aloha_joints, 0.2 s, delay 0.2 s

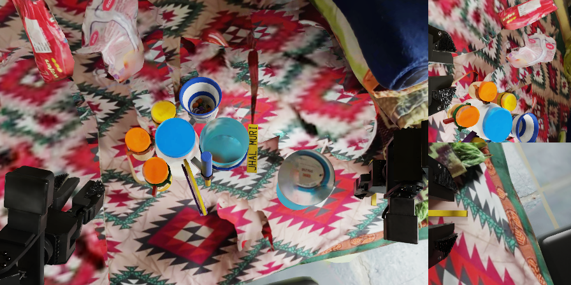R joints -55 -80 90 -113 41 -22 63, 259 -387 29, -7 -16 -98, 37 91 -18, 31. L joints -118 87 -137 -150 97 24 46, 367 187 229, 67 -23 -71, -41 -91 -10, 17. Camera 158 6 865, 34 -8 -94, -23 -97 0
[-2.062, 1.510, -2.386, -2.622, 1.689, 0.422, 0.802, 0.20, -0.965, -1.401, 1.577, -1.980, 0.711, -0.391, 1.104, 0.38]

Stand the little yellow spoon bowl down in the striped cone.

[-2.062, 1.510, -2.386, -2.622, 1.689, 0.422, 0.802, 0.21, -0.955, -1.387, 1.584, -1.962, 0.723, -0.384, 1.091, 0.38]
